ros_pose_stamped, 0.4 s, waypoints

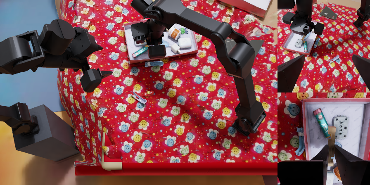R 313 -61 109, 18 14 -97, 97 13 20, 7. L 131 87 285, 27 -70 -66, -93 -38 2, 86. Camera -217 -28 934, 35 2 -94, 0 -100 -2
right_pose: {position: {x: 0.3127, y: -0.0610, z: 0.1087}, orientation: {x: 0.650, y: 0.751, z: 0.113, w: 0.022}}
right_gripper: {position: 0.0073}
left_pose: {position: {x: 0.1309, y: 0.0871, z: 0.2848}, orientation: {x: 0.757, y: -0.505, z: 0.340, w: 0.237}}
left_gripper: {position: 0.0860}

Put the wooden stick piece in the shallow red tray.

right_pose: {position: {x: 0.4070, y: -0.1041, z: 0.0889}, orientation: {x: 0.775, y: 0.622, z: 0.115, w: 0.002}}
right_gripper: {position: 0.0000}
left_pose: {position: {x: 0.1309, y: 0.0870, z: 0.2854}, orientation: {x: 0.757, y: -0.504, z: 0.340, w: 0.238}}
